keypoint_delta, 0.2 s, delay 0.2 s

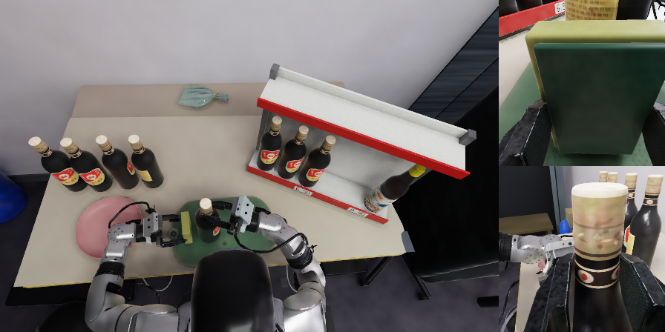R -53 647 236, -98 -5 20, 20 0 98, 28. L -123 791 231, 97 18 18, 19 -2 -98, 56. Camera 855, 7 87 49, 100 -8 0

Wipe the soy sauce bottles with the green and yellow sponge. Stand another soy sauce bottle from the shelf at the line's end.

R502504501505504529494504474 L514357504495483535511482455
